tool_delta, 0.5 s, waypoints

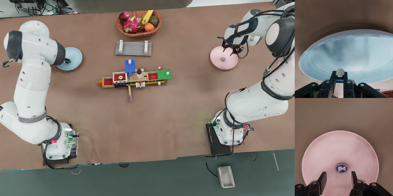R 559 1035 714, 0 100 0, 81 0 -59, 48. L -583 1079 678, 71 70 -1, 2 0 100, 14. Camera 1121, 0 94 34, 100 1 0

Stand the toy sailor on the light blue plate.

R500500500500500500500 L486499502499540498486
